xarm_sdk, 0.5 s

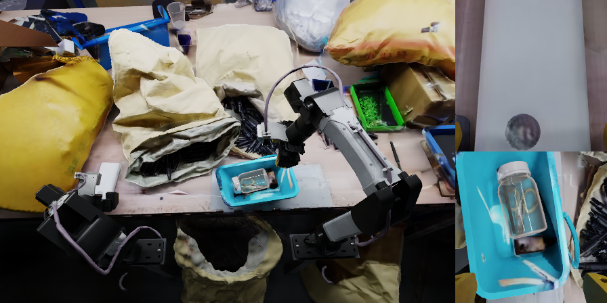R 234 -157 230, 1 39 -92, 100 -2 1, 68. L 193 449 26, 60 -3 -80, -8 -100 -2, 93. Camera -163 -10 926, 50 0 -87, -3 -100 -2
right.set_servo_cartesian([234.1, -156.8, 229.7, 179.6, -22.7, 89.0])
right.set_gripper_position(615)
left.set_servo_cartesian([193.2, 448.8, 26.0, -178.7, -36.7, -5.2])
left.set_gripper_position(839)

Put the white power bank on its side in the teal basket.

right.set_servo_cartesian([236.8, -156.8, 240.7, 180.6, -26.4, 90.1])
right.set_gripper_position(610)
left.set_servo_cartesian([200.9, 447.1, 15.9, -180.2, -35.6, -4.4])
left.set_gripper_position(850)
